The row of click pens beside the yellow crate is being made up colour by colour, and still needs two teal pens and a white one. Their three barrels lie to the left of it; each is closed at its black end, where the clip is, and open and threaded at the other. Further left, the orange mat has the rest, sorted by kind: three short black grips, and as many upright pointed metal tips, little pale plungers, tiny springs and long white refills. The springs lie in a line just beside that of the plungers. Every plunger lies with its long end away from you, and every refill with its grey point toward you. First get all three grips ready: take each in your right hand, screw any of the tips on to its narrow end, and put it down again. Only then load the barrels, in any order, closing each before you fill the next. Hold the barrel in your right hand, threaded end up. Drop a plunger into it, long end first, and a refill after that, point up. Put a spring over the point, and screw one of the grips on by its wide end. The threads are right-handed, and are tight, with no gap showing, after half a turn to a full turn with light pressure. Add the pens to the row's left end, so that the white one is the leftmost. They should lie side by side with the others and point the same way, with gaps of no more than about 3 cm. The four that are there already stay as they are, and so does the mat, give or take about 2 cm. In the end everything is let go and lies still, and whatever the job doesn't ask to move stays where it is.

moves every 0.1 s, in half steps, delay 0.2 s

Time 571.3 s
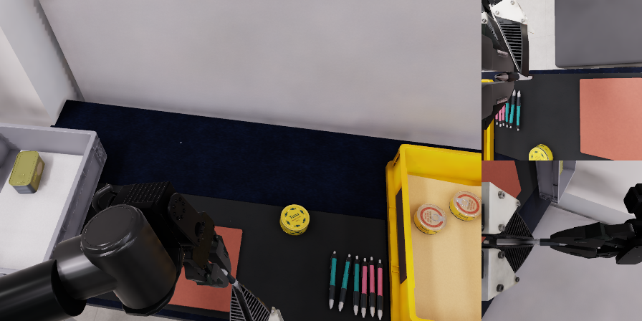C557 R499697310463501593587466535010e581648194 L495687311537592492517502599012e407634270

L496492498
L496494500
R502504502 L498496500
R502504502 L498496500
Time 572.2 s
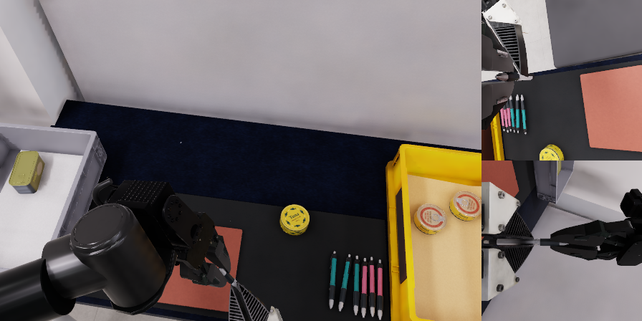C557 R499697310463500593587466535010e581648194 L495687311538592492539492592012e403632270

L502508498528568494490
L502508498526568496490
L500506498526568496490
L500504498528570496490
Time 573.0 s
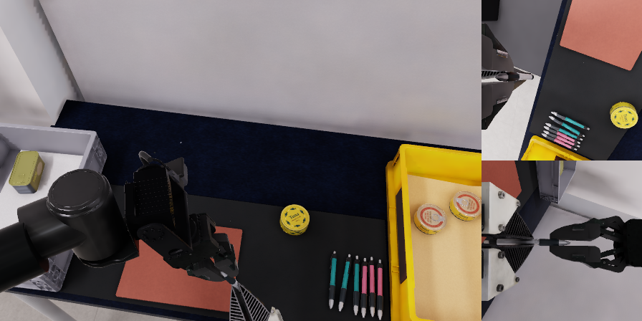C557 R499698310463501593587466535010e581648194 L495688311537592493593463502012e401622276

L500500498526568496490
L500500498528568496490e538488525
L500498498528568496490e538492521
L500498500526568494490
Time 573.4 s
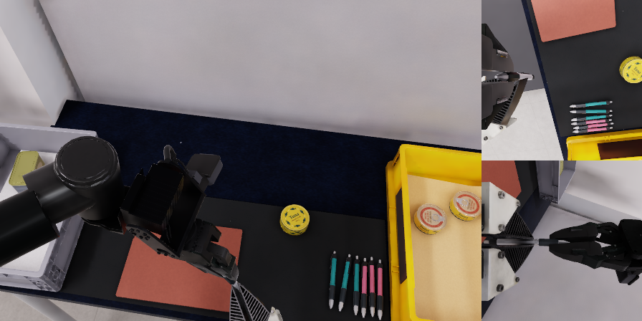C557 R499698310463501593587466535010e581648194 L495688311537592493579464450012e406619281

L500496500526568494490
L500494500528568496490
L500494498530568496490e481454514
L498494498532572495490e465430515
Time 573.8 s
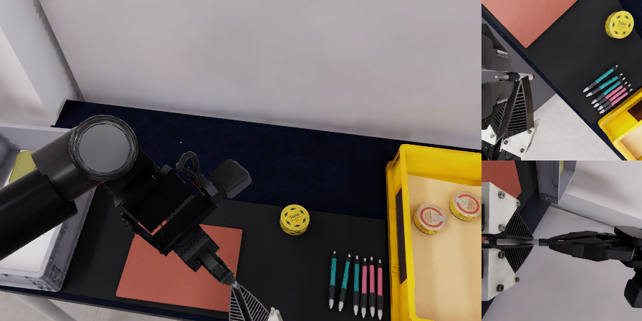C557 R499697310463501593587466535010e581648194 L496688311538592492546474415012e409614283

L494496495534578495490e461426511
R496502496 L493498493534580497490
R498504496 L494500495530574498490
R498506496 L496502494528570496490
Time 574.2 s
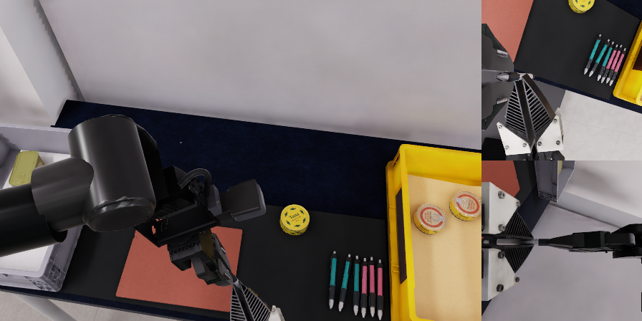C557 R499696310464500593588466534010e581648194 L496687311538592493495494400012e404605284

R500508498 L496502494528568496490
R500508498 L496500494528568496490
R500506498 L496500496528568494490
R502506498 L498502496528568494490
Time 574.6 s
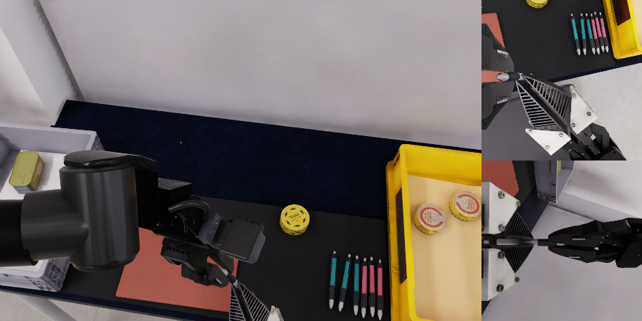C557 R499696310463500593588466535010e581648194 L496687311538592493453512413012e400599284

R502506500 L500506496526566494490
R502504500 L502506498526566496490e500506500
L500504498526568496490e504506502
L504504498526568494490
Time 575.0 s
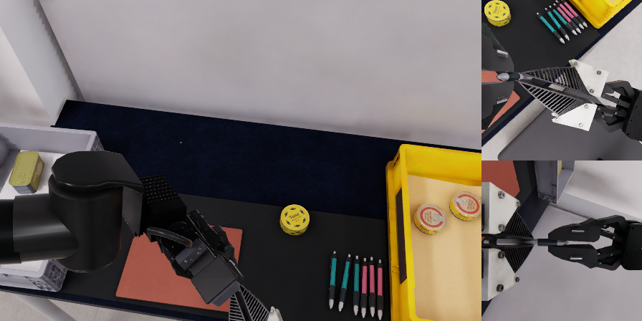C557 R499697310463501593587466535010e580648194 L495688311537592493415531456012e398597284

L502504500525568492490
R502496502 L502500500526566494490
R500496502 L500498500528566494490
R500496502 L500498500528568494490
